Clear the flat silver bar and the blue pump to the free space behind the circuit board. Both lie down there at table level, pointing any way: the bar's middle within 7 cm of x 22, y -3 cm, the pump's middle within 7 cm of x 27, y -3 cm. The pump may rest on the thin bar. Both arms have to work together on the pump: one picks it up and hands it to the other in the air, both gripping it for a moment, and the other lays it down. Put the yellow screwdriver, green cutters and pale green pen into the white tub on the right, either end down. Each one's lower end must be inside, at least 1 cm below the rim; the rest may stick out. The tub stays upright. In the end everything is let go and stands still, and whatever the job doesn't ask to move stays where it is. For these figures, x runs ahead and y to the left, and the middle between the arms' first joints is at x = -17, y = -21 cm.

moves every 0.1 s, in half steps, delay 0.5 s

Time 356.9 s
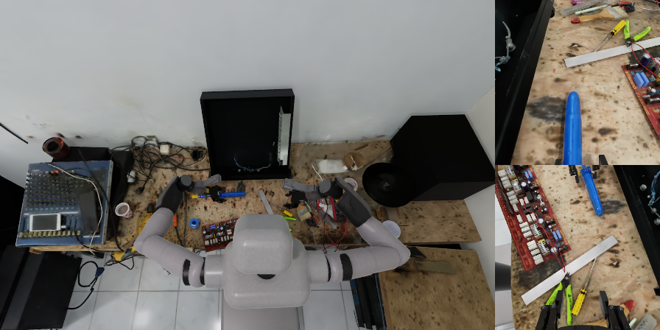C560 R543792366444582513523500597046e632749298 L464828388569572508512499401049e400753307

L429456491498476502500
L447470491500484502500
L475484494500492500500
L492496497
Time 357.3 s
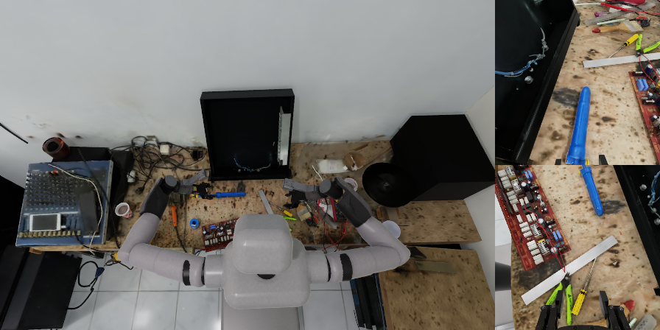C560 R543792366444582513523500597046e632749298 L447814388567571522531500405049e392744297

hold
hold
hold
R500506500e500498498
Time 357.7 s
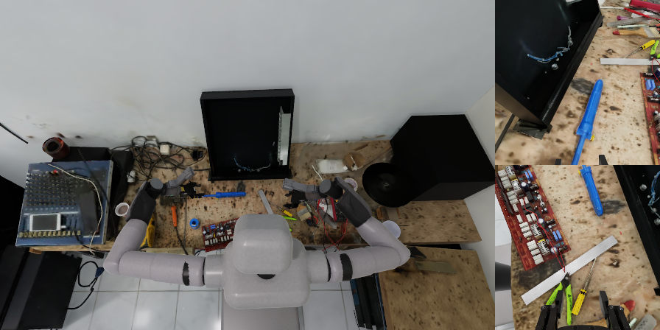C560 R543792366444582513523500597046e632749298 L437807387563572530542500409049e388737289

R498518498502498500500e504494498
R493534495504496500500e505490493
R491550487506496499500e507486491
R488562481506496499500e511480489
R485570471504496502500e511476489
R485570467505498506500e513472487
